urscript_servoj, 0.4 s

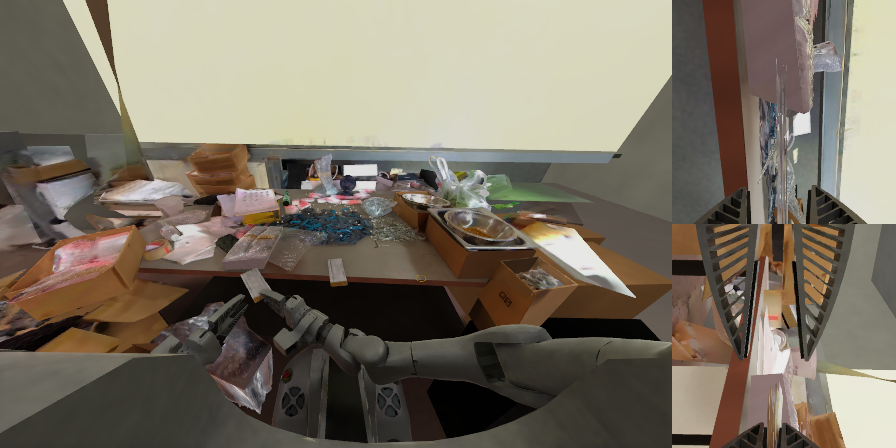R joints -52 -25 -95 -87 -47 -18 -27, 188 265 41, 52 85 0, 0 0 100, 6. L joints 129 24 -20 -96 -106 31 -36, 153 326 41, 95 -32 0, 0 0 100, 32. Base. Camera -236 23 564, 86 0 -51, 0 -100 0
servoj([-0.9016, -0.4282, -1.6547, -1.5214, -0.8165, -0.3202, -0.4734]) # right
rq_move(242) # right
servoj([2.2578, 0.4167, -0.3493, -1.6734, -1.8420, 0.5491, -0.6237]) # left
rq_move(187) # left
set_base([0.000, 0.000, 0.0000])

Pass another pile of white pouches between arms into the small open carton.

servoj([-0.9006, -0.4268, -1.6570, -1.5189, -0.8150, -0.3202, -0.4760]) # right
rq_move(249) # right
servoj([2.2204, 0.4165, -0.3306, -1.6705, -1.8416, 0.5500, -0.5912]) # left
rq_move(199) # left
set_base([0.000, 0.000, -0.0002])
